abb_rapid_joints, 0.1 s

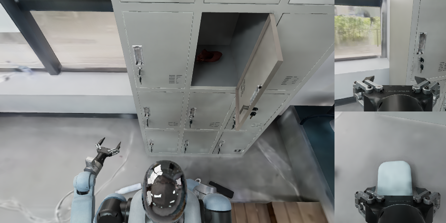R joints -37 86 -46 27 59 -10 0, 355 -8 28, 27 33 -90, 40 -89 -21, 103. L joints 95 -62 -71 -135 -40 34 22, 418 330 708, 93 -25 -28, -26 -97 0, 104. Camera -101 -7 1778, 56 1 -83, 2 -100 0
T_ROB_R: MoveAbsJ [-36.7,85.8,-45.8,26.9,58.9,-9.9,0.3], vmax, fine, tool0;
T_ROB_R: g_MoveTo 103.0;
T_ROB_L: MoveAbsJ [95.2,-61.8,-70.8,-134.7,-40.4,34.1,21.6], vmax, fine, tool0;
T_ROB_L: g_MoveTo 103.6;

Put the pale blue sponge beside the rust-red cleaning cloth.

T_ROB_R: MoveAbsJ [-36.2,87.4,-45.9,23.5,58.7,-9.2,-1.0], vmax, fine, tool0;
T_ROB_R: g_MoveTo 103.4;
